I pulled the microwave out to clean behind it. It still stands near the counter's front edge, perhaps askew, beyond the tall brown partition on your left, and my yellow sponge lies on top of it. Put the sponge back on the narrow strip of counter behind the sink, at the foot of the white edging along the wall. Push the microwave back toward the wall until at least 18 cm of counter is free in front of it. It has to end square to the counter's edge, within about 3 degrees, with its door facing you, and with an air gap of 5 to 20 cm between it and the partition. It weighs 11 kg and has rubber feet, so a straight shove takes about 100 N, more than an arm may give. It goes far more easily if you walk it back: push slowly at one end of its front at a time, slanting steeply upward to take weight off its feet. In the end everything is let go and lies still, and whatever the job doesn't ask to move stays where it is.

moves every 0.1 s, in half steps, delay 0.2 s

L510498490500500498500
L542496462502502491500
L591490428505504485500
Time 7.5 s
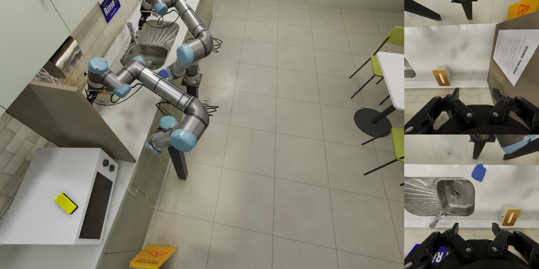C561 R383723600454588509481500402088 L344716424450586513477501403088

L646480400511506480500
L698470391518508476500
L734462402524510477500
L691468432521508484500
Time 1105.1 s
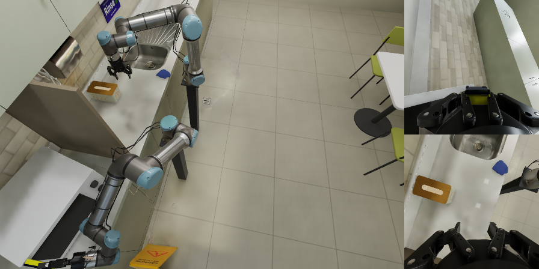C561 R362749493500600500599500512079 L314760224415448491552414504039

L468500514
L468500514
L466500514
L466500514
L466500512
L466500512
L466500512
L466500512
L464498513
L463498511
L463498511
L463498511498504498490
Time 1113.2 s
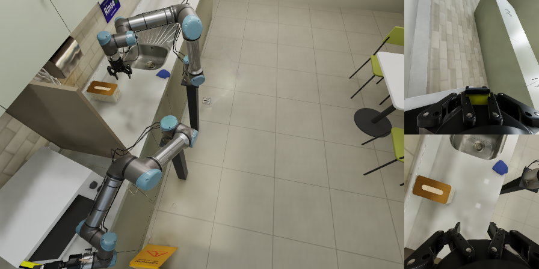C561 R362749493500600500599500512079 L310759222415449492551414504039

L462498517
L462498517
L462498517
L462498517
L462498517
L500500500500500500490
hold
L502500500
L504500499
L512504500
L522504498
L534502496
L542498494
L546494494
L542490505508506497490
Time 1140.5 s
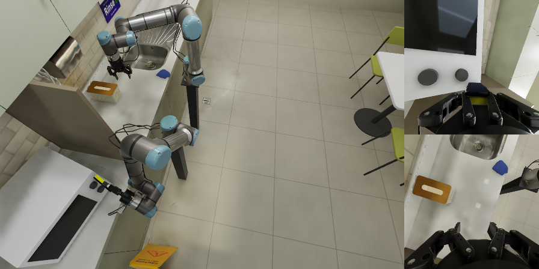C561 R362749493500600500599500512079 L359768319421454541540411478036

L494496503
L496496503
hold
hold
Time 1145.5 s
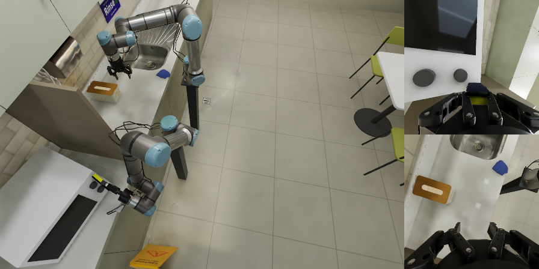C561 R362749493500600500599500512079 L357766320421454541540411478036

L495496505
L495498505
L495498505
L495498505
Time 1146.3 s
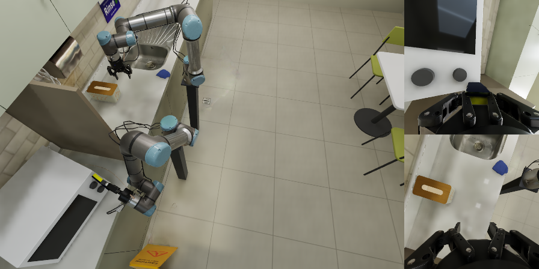C561 R362749493500600500599500512079 L357766321421454541540411478036

L494498503
L494498503
L494498503
L495498505
L495498505
L495498505
L495498505
L493498507
L493496507
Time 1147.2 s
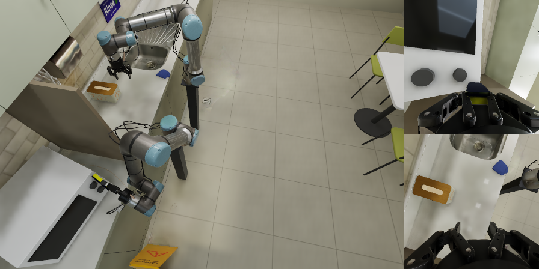C561 R362749493500600500599500512079 L357766320421454541540411478036

L493496507
L493496507
L493496507
L493496507
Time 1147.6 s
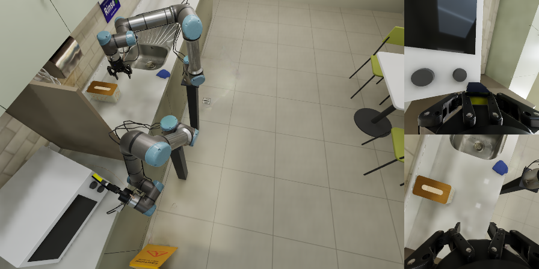C561 R362749493500600500599500512079 L357766321421454541540411478036

L491496506
L491498506
L491498506
L493498505
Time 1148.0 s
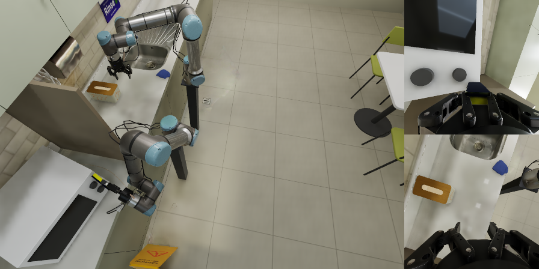C561 R362749493500600500599500512079 L357765321421454541540411478036

L493498505
L491500504
L492500503
L493500505
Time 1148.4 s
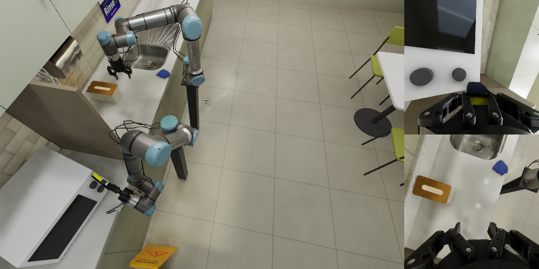C561 R362749493500600500599500512079 L357765321421454541540411478036

L493498505
L493498505
L491500504
L492500503
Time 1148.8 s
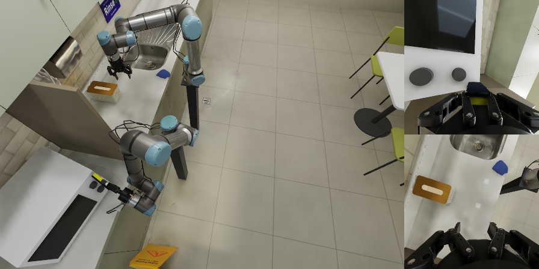C561 R362749493500600500599500512079 L357765321421454541540411478036

L493500505
L493500505
L493500505
L491500504
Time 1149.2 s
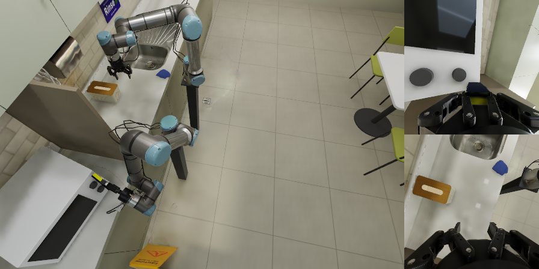C561 R362749493500600500599500512079 L357765321421454541540411478036

L491500506
L493500505
L493498507
L491498508
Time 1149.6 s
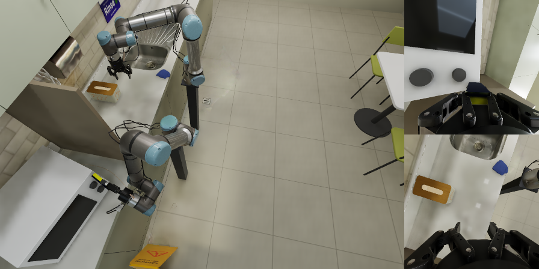C561 R362749493500600500599500512079 L357765321421454541540411478037

L491498508500498500490
L491498508
L491498508
L491496508
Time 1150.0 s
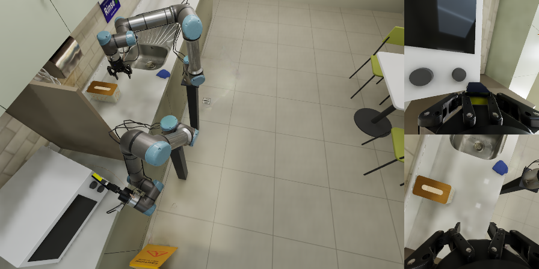C561 R362749493500600500599500512079 L357765321421454541540411478037

L491498508
L491498508
L491498508
L491498506
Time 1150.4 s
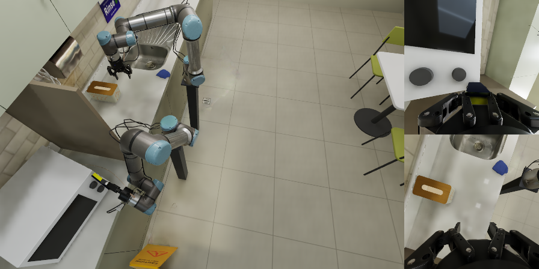C561 R362749493500600500599500512079 L357765321421454540540411478037

L491498506
L491498506
L491498504
L491498506
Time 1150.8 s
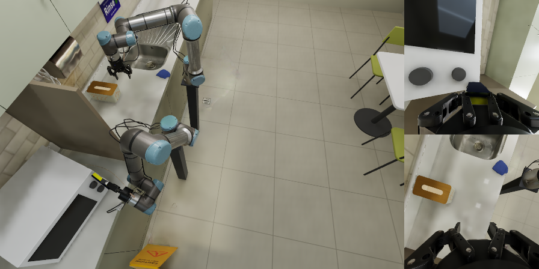C561 R362749493500600500599500512079 L357765322421454540540411478037

L493498505
L493498505
L491500504
L491500504
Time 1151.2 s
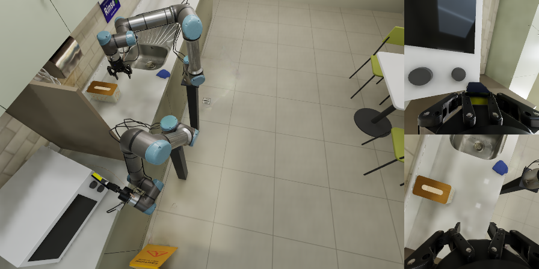C561 R362749493500600500599500512079 L357765322421454540540411478037

L493500505
L493500505
L493500505
L491500506
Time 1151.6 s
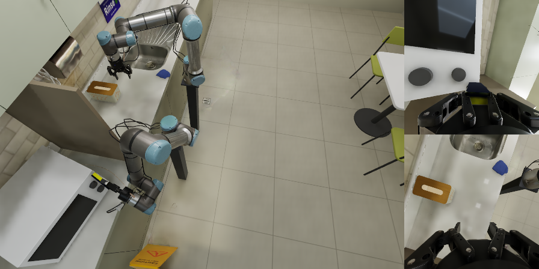C561 R362749493500600500599500512079 L357765322421454540540411478037

L491500506
L491500508
L491498508
L491498508
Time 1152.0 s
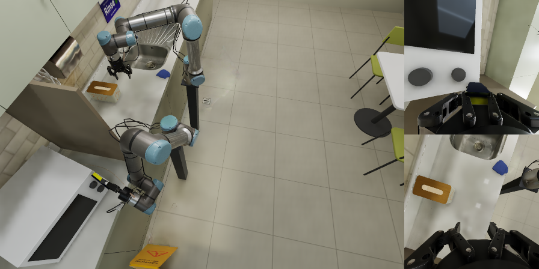C561 R362749493500600500599500512079 L357765322421454540540411478037

L489498508
L489498508
L489498508
L491496508
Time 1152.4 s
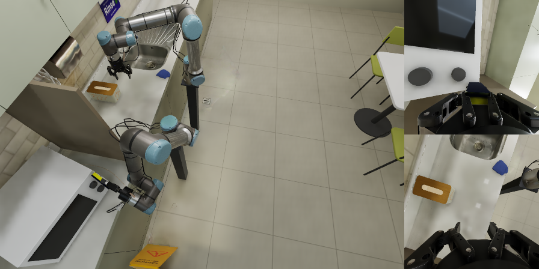C561 R362749493500600500599500512079 L357765322421454540540411478037

L489498508
L489498506
L489498508
L491498506
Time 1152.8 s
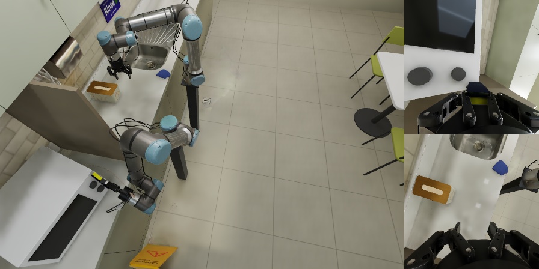C561 R362749493500600500599500512079 L357764322421454540540411478037

L491498506
L491498506
L491500506
L491500506
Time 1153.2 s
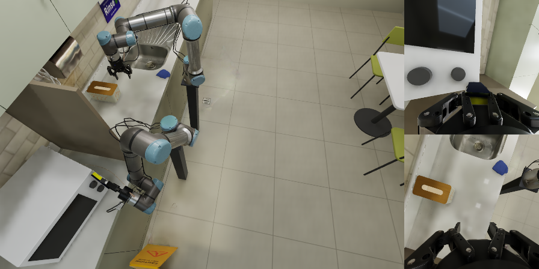C561 R362749493500600500599500512079 L357764322421454540540411478037

L493500505
L493500505
L491500504
L491500504
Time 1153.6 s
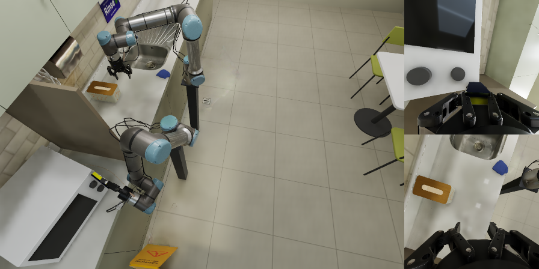C561 R362749493500600500599500512079 L357764323421454540540411478037

L493500505
L493500505
L493500505
L491500504
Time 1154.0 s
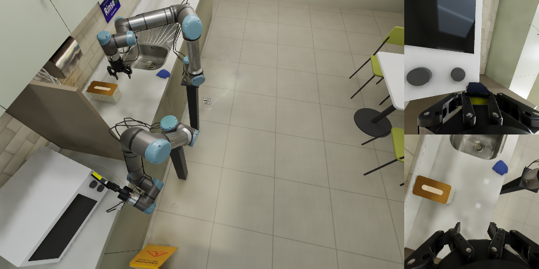C561 R362749493500600500599500512079 L357764323421454540540411478037

L491500506498498500490
L491498508
L491498508
L491498508
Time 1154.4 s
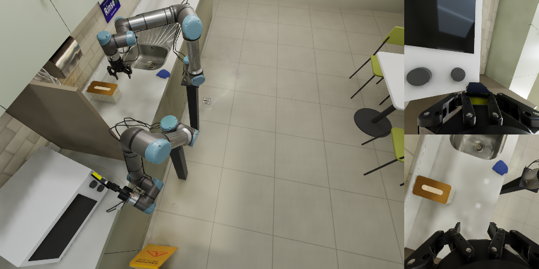C561 R362749493500600500599500512079 L356764323421454540540411478037

L489498508
L489498508
L489498508
L489498508
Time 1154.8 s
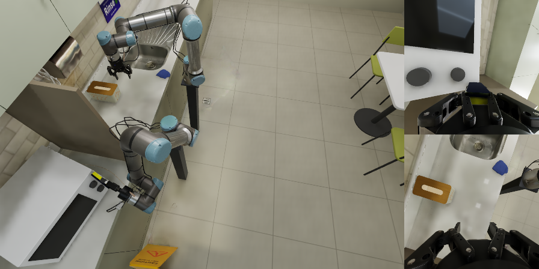C561 R362749493500600500599500512079 L356764323420454539541411479037

L489498508
L489498508
L491498508
L491498506
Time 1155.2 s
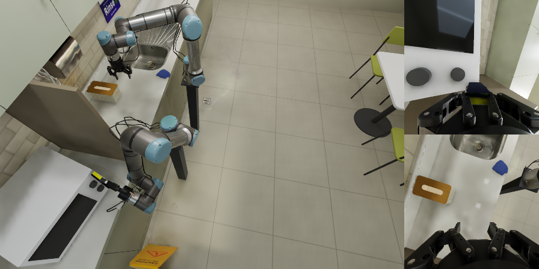C561 R362749493500600500599500512079 L356764323420454539541411479037

L491498506
L491500506
L491500506
L493498505
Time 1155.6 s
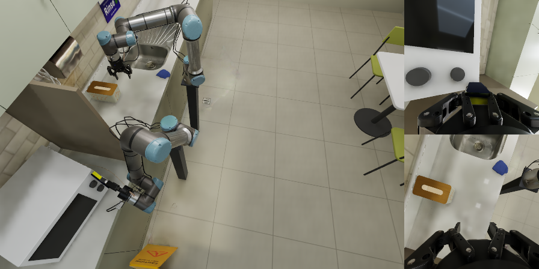C561 R362749493500600500599500512079 L356764323420454539541411479037

L493498505
L491500504
L491500504
L493500505
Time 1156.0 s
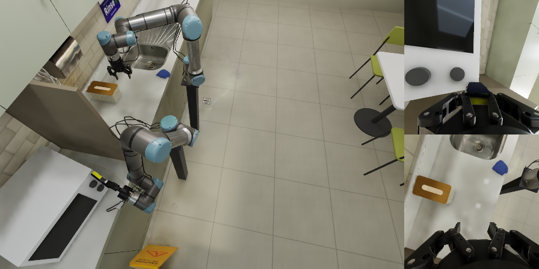C561 R362749493500600500599500512079 L356764323420454540541411479037

L493500505
L493500505
L491500504
L491500504
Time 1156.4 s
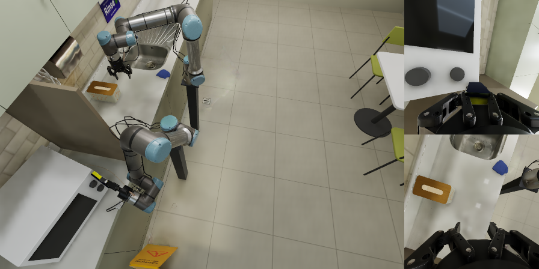C561 R362749493500600500599500512079 L356764323420454540541411479038

L492500503
L493500505
L493500505
L491500506
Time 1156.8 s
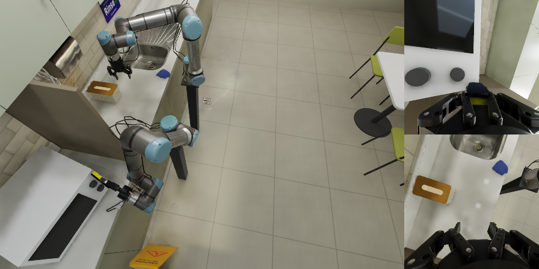C561 R362749493500600500599500512079 L356764323420454540541411479038

L491500506
L491500508
L490500510
L490498510
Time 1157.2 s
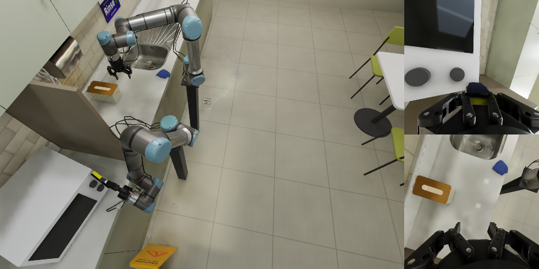C561 R362749493500600500599500512079 L356764323420454539541411479038

L488500510500498500490
L488498510
L488498510
L488498510
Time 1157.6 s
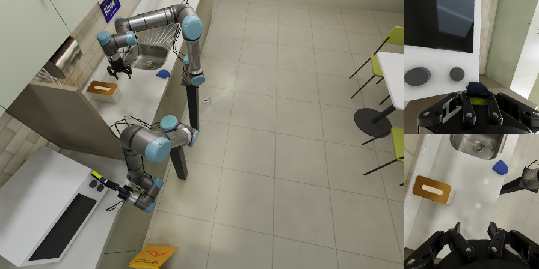C561 R362749493500600500599500512079 L356764324420454539541411479038

L488498510
L488498512
L488498512
L488498512
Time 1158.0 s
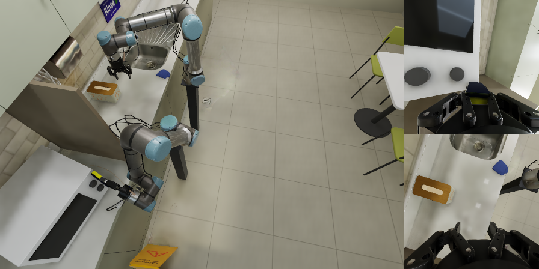C561 R362749493500600500599500512079 L356763324420454538541411479038

L486498511
L486498511
L488496510500500500490
L488496510
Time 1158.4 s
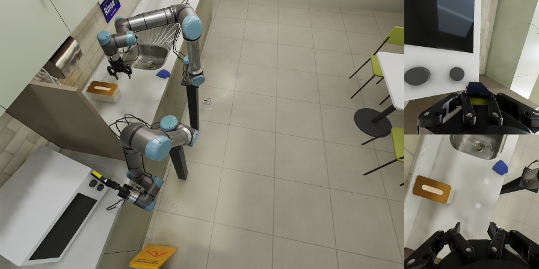C561 R362749493500600500599500512079 L356763325420454538541411479038

L486496513
L486496513
L486496513
L488496510498498500490
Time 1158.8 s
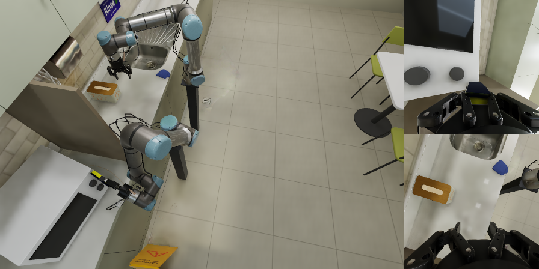C561 R362749493500600500599500512079 L356763325420454538541411479038

L488498510
L487498508
L489498508
L489498506
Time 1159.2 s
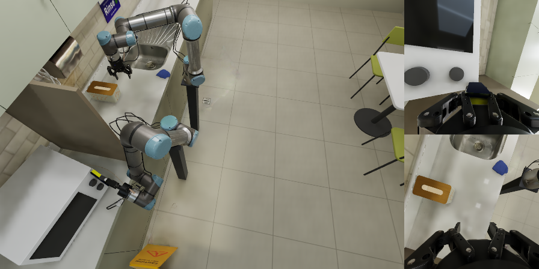C561 R362749493500600500599500512079 L355763326419454537541411480038

L489498506
L491498506
L491498506
L491498506
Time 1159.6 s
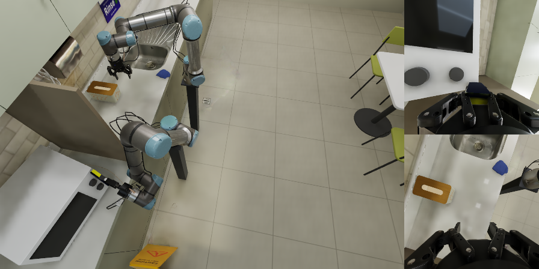C561 R362749493500600500599500512079 L355763326419454537541411480038

L491500504
L491500506
L491500506
L491500506
